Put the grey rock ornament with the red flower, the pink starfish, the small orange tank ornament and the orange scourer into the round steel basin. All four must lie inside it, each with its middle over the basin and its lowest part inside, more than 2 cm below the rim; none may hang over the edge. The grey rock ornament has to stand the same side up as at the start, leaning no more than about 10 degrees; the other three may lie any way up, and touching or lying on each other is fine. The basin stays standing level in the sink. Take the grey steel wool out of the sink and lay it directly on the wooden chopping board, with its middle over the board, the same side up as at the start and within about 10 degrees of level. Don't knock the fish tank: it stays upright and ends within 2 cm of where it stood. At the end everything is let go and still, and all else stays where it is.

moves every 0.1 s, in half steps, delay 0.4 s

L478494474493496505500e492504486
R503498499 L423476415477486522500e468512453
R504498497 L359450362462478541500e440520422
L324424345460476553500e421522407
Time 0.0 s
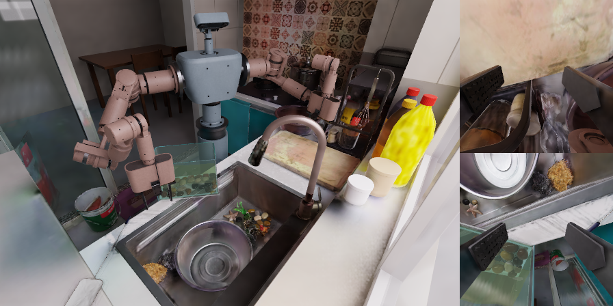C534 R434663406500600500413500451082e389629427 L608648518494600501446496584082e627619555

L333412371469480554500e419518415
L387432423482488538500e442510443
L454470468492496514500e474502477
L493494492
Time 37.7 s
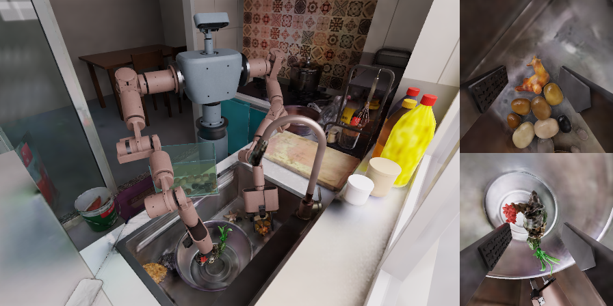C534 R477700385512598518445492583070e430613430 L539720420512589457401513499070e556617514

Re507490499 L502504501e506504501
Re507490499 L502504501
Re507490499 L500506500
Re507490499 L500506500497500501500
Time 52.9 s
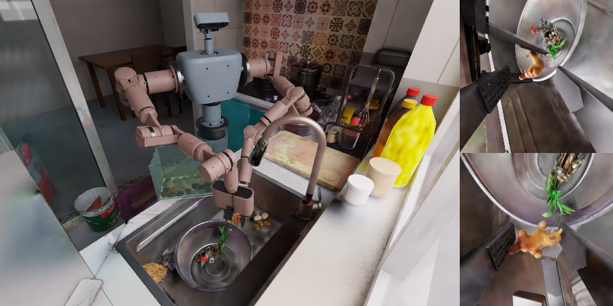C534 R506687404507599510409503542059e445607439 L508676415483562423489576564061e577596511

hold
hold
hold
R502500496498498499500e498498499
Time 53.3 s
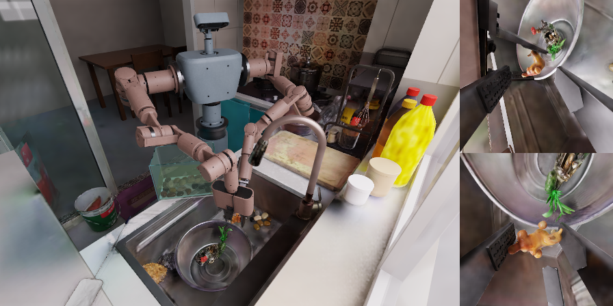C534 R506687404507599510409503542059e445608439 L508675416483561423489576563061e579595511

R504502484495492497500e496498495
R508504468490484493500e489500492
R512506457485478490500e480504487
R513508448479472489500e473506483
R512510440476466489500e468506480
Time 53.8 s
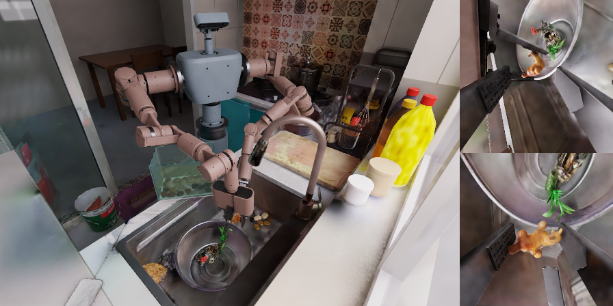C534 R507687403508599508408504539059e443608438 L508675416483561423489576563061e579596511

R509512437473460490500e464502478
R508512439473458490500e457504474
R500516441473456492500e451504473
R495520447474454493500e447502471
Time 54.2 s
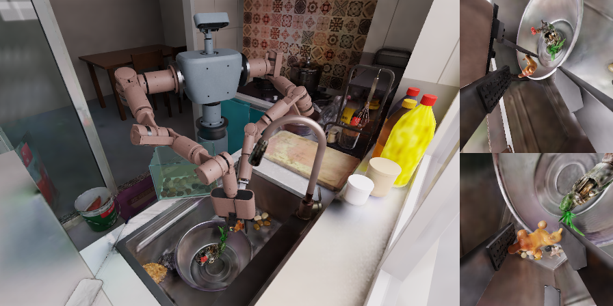C534 R509689393515599497403516516059e438608435 L508675415483561423489576563061e579596511

R486526451475454496500e445500472
R478528456475456496500e442498473
R470532463478458499500e442496473
R458534468479462500500e444492477
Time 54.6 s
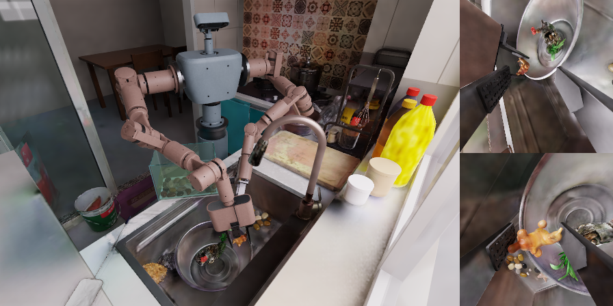C534 R511693381526595485405522478059e429609430 L508675415483561423489576563061e579596511

R455534473481468501500e445492479
R448534474485472503500e452490483
R448532479487474502500e458490486
R451528480489480503500e461490488
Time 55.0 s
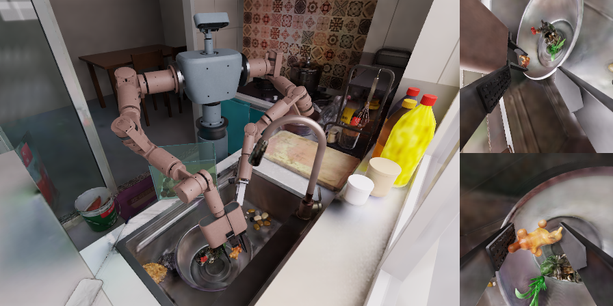C534 R505700373534591478420516442059e417608424 L508675415483561423489576563061e579596511

R457524483491486504500e471492491
R466518488495490502500e479494493
R481508494e486496497
R490502497e496500500
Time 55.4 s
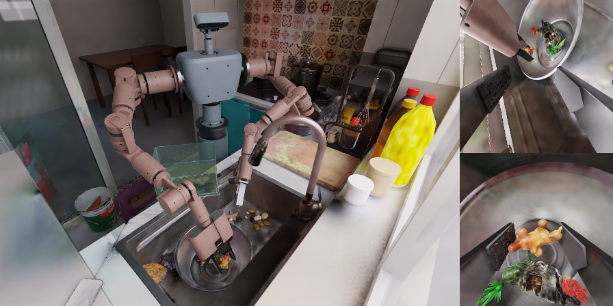C534 R495706369536590476431509428059e409606421 L508675415483561423489576563061e579596511

hold
hold
hold
hold
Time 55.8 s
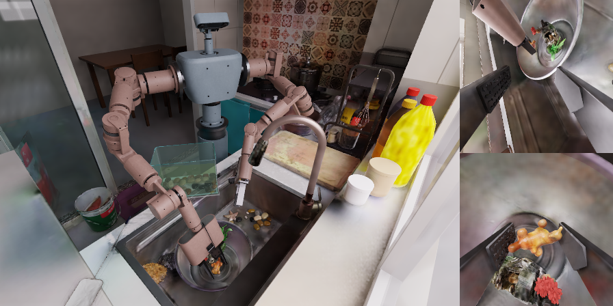C534 R491708367537590476434507425059e405605420 L508675415483561423489576563061e579596511

R500508500
R501516498
R502518501
R502516501
R502514501
R502512501501498498500
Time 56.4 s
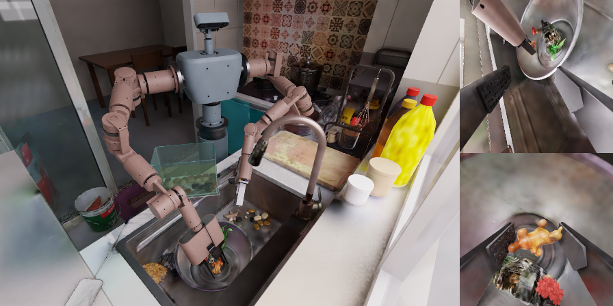C534 R491710367537590476435507424059e405606421 L508675415483561423489576563061e579596511

R502512501
R500512500
R500510500
R502508501
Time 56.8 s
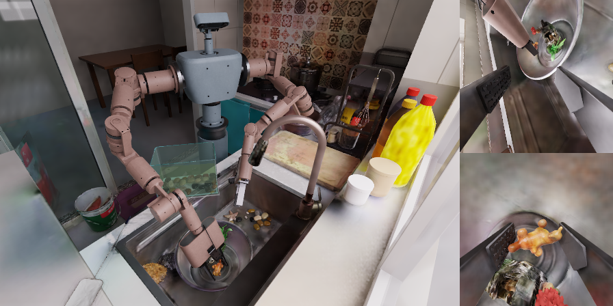C534 R492712367538589476436507424059e406609422 L508675415483561423489576563061e579596511

R501508503
R499508502
R500506500
R500506500
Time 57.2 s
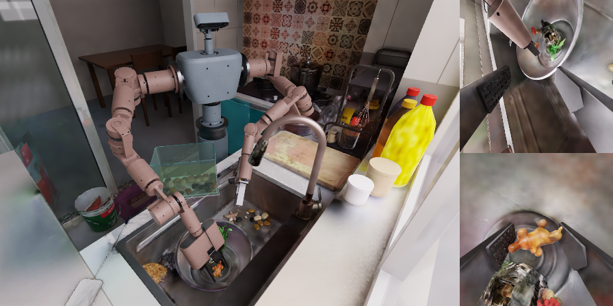C534 R492714367538589477436508424059e407610422 L508675415483561423489576563061e579596511

R502504501
R500506500
R502506501
R502506501499500497500
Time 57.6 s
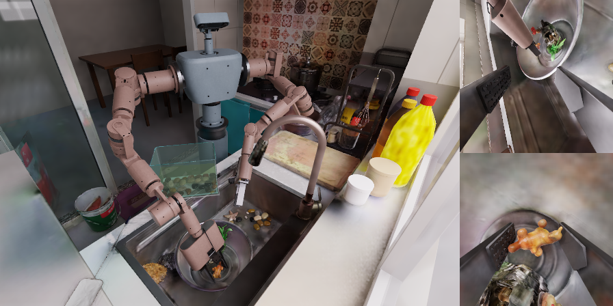C534 R491715367538589477436507424059e407611422 L508675415483561423489576563061e579596511

R502504501
R498504499
R500504500
R500506500
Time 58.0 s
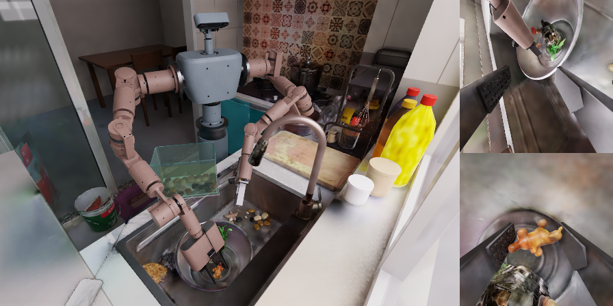C534 R492716367539589476435508424059e408612423 L508675415483561423489576563061e579596511

R502506501
hold
hold
hold
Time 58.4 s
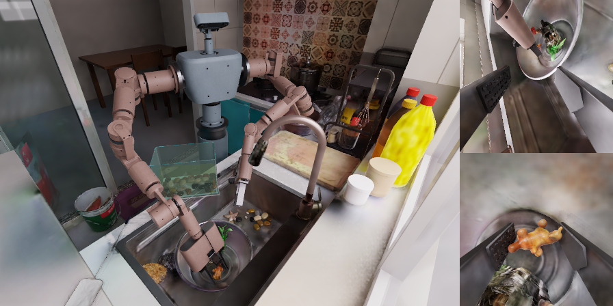C534 R492717367539589476436508424059e407613423 L508675415483561423489576563061e579596511

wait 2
R500500500500500500518
R500500500500500500518
R500500500500500500506
hold
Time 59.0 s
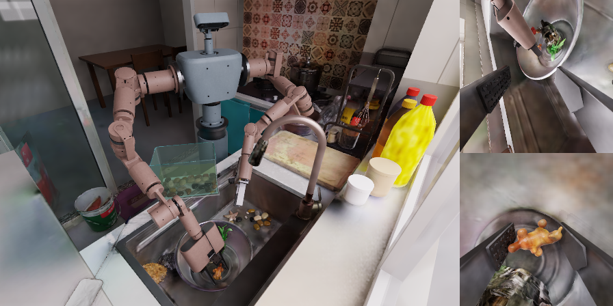C534 R492718367539589476436508424064e408613423 L508675415483561423489576563061e579596511

hold
hold
R495490502
R491478504
